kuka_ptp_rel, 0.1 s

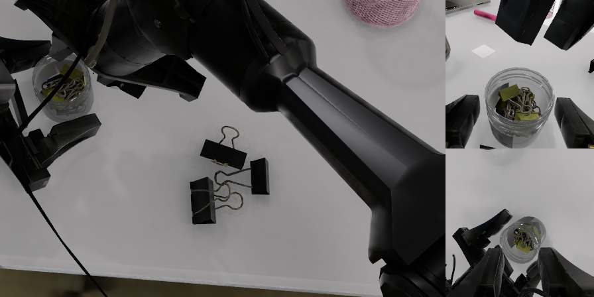R joints 43 122 -106 12 50 60, 354 97 97, 17 40 -90, -27 -86 -43, 30. L joints -1 121 -40 66 -57 -22, 353 127 27, 50 -76 -41, -83 -56 2, 68. Camera 10 1 853, 34 -3 -94, 5 -100 5

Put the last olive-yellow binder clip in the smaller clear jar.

R: PTP_REL {A1 -0.20, A2 -2.37, A3 2.37, A4 -3.46, A5 2.79, A6 -3.40}
R: GRIP(30.8)
L: PTP_REL {A1 0.14, A2 0.13, A3 0.16, A4 -0.16, A5 -0.64, A6 0.36}
L: GRIP(77.7)
